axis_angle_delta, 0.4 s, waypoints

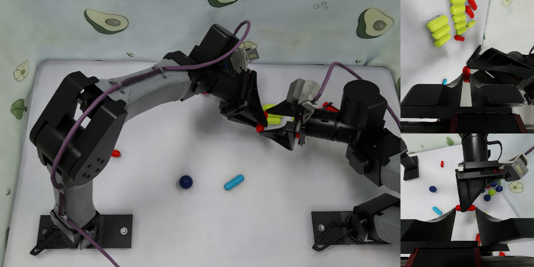R 219 -99 118, 33 89 -31, 94 -34 0, 51. L 225 -85 109, -20 -82 -54, -9 -53 84, 17. Camera -52 54 819, 33 -1 -94, -1 -100 0

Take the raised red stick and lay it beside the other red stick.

right position: 0.0 -0.2 0.2; gripper: 7.2
left position: 0.0 0.2 0.4; rotation: -0.46 0.51 -0.73 0.3; gripper: 0.0
